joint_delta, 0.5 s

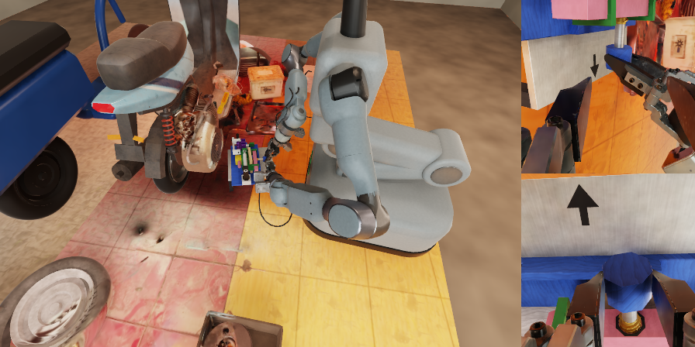R joints -18 58 -80 116 -84 2 -74, 266 -23 153, 42 11 -90, -34 94 -4, 29. L joints 93 -35 -3 -109 -100 20 12, 238 76 211, 38 -80 -47, 16 -44 88, 48. Camera 63 880 1126, 16 -63 -76, -97 -25 0

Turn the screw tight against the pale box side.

R500500500500500500500497 L500500500500500500500501
